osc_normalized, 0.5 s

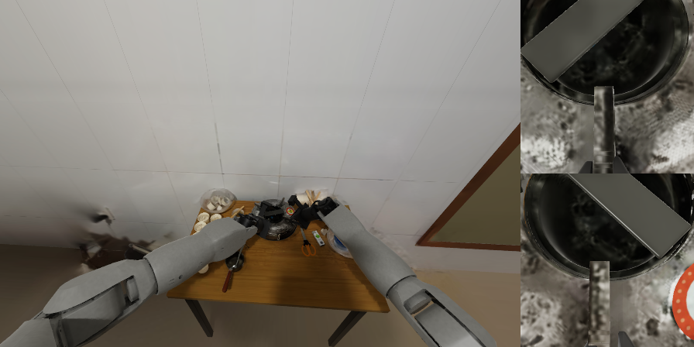R 740 -80 64, 34 57 -75, 86 -51 0, 10. L 707 48 62, 57 -33 -75, -51 -86 -1, 10. Base. Camera 153 59 796, 79 1 -62, 1 -100 0

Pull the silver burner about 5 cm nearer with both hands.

[-0.089, 0.013, 0.011, 0.004, 0.000, 0.002, 1.00, -0.089, 0.007, 0.010, -0.006, -0.006, -0.005, 1.00, 0.000, 0.000, 0.000]
